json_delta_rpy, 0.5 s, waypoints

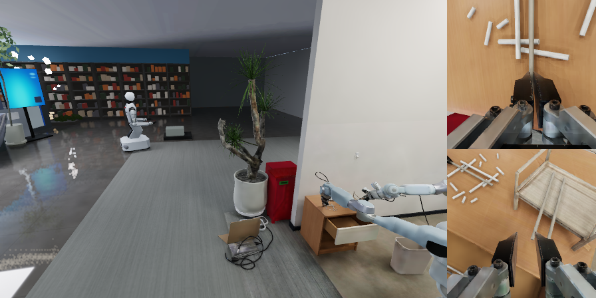R 673 40 481, 66 22 -72, 42 -90 11, 19. L 798 264 385, 42 -28 -86, -87 12 -47, 3. Camera -629 1500 1481, 93 -20 -32, -22 -98 0

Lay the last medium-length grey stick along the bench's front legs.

{"right": {"position": {"x": -19.3, "y": 23.9, "z": -5.0}, "rotation": {"roll": -5.8, "pitch": -4.7, "yaw": 20.4}, "grip": 0.19}, "left": {"position": {"x": -23.5, "y": 1.2, "z": 31.0}, "rotation": {"roll": -0.3, "pitch": -0.1, "yaw": 0.1}, "grip": 0.00}}
